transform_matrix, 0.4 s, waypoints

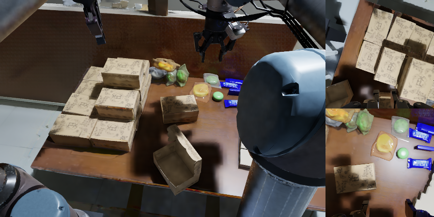R 553 -75 301, -6 -2 -100, 18 -98 1, 57. L 435 261 423, 2 -6 -100, 94 33 0, 20. Camera -117 -10 764, 66 11 -74, 15 -99 -1
right matrix: 0.982 0.180 -0.062 0.553 0.179 -0.984 -0.016 -0.075 -0.064 0.005 -0.998 0.301; gripper: 0.057
left matrix: -0.333 0.943 0.024 0.435 0.940 0.334 -0.065 0.261 -0.069 0.001 -0.998 0.423; gripper: 0.020

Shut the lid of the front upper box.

right matrix: 0.990 0.140 -0.002 0.565 0.140 -0.990 -0.005 -0.129 -0.002 0.005 -1.000 0.368
left matrix: -0.333 0.943 0.024 0.435 0.940 0.334 -0.064 0.261 -0.068 0.002 -0.998 0.423
